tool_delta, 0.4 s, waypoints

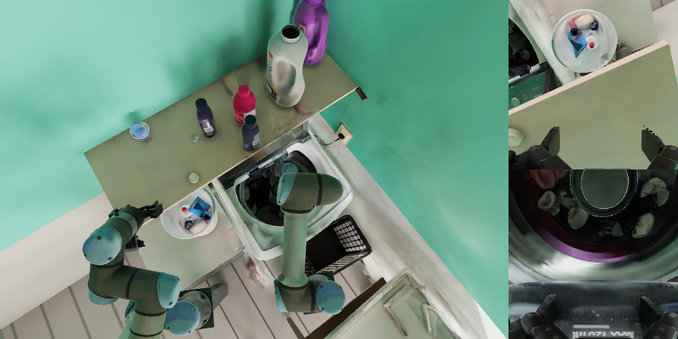R 103 1580 540, -23 91 36, -84 0 -54, 88. L -370 941 190, -7 87 49, -99 -1 -12, 88. Camera 1750, 0 95 32, 100 0 0

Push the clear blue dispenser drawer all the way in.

R496500502500500500500
